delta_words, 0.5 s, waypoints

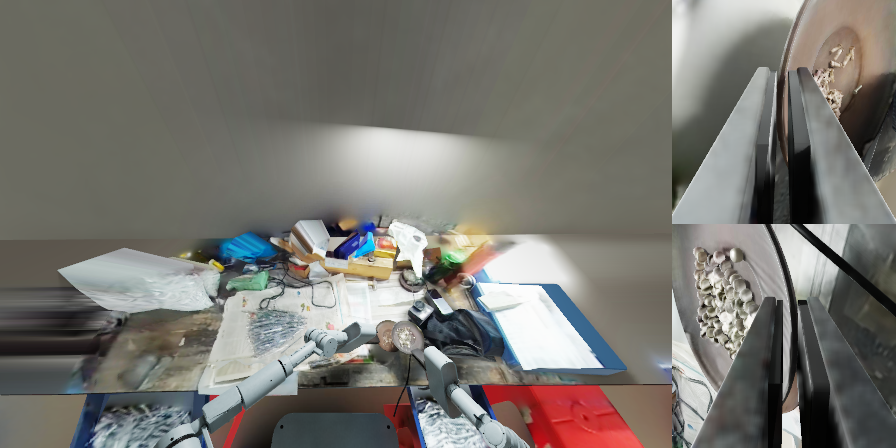R 281 873 235, -21 69 70, 19 73 -66, 4. L 150 919 297, 71 68 20, 65 -74 18, 4. Base. Camera 971, 0 71 70, 100 0 0

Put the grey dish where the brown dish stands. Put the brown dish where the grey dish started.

R right 0 tipaway 0 close 4 L right 7 down 30 tipaway 0 close 4 B500500500
